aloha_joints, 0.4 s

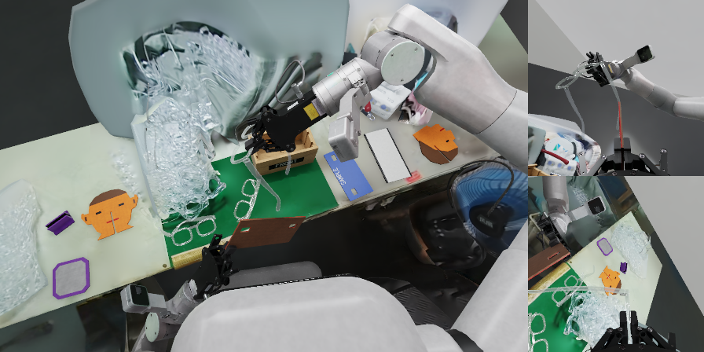R joints 101 49 -93 -95 49 -31 59, 355 5 395, -23 86 -45, 48 50 72, 4. L joints 47 22 9 -119 -56 -27 -63, 208 75 263, 48 -65 59, -87 -34 35, 3. Camera 119 20 844, 37 -5 -93, -15 -99 0
[0.819, 0.384, 0.151, -2.072, -0.969, -0.469, -1.098, 0.04, 1.757, 0.858, -1.616, -1.665, 0.855, -0.543, 1.025, 0.05]

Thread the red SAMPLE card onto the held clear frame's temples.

[0.702, 0.432, 0.187, -2.061, -0.869, -0.516, -1.077, 0.00, 1.757, 0.858, -1.616, -1.665, 0.855, -0.543, 1.025, 0.00]
